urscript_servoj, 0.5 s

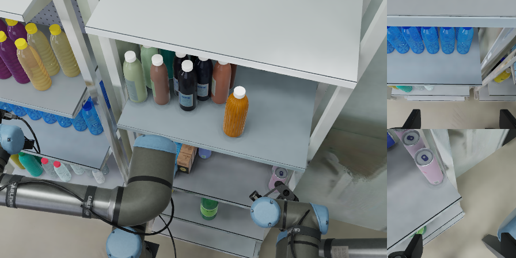R joints 4 -39 -126 -114 69 130, 224 -159 267, 38 -16 -91, -55 -83 -9, 88. L joints 11 -75 -93 -107 62 101, 191 670 410, 49 -1 -87, 1 -100 1, 88. Camera -245 -25 1505, 49 13 -86, 26 -96 0
servoj([0.0728, -0.6847, -2.2078, -1.9915, 1.1973, 2.2759]) # right
rq_move(0) # right
servoj([0.1854, -1.3017, -1.6313, -1.8698, 1.0865, 1.7613]) # left
rq_move(0) # left

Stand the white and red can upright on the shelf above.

servoj([-0.0563, -1.0087, -2.4240, -1.4098, 1.0039, 2.4870]) # right
